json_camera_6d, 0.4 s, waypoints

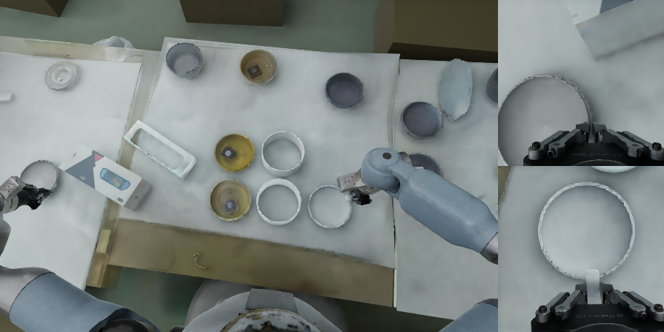R 326 98 1073, 5 31 95, -20 -93 31, 17. L -691 90 1174, 6 -5 100, 69 73 0, 8. Camera 1132, -5 -30 -95
{"right": {"position": [0.326, 0.098, 1.073], "rotation": [-0.978, 0.209, -0.014, -0.203, -0.928, 0.312], "gripper": 0.017}, "left": {"position": [-0.691, 0.090, 1.174], "rotation": [0.725, -0.684, -0.079, 0.686, 0.728, -0.003], "gripper": 0.008}}

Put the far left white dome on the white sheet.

{"right": {"position": [0.276, 0.116, 1.076], "rotation": [-0.982, 0.187, -0.012, -0.181, -0.933, 0.311], "gripper": 0.000}, "left": {"position": [-0.694, 0.076, 1.128], "rotation": [0.725, -0.685, -0.076, 0.687, 0.727, -0.001], "gripper": 0.000}}
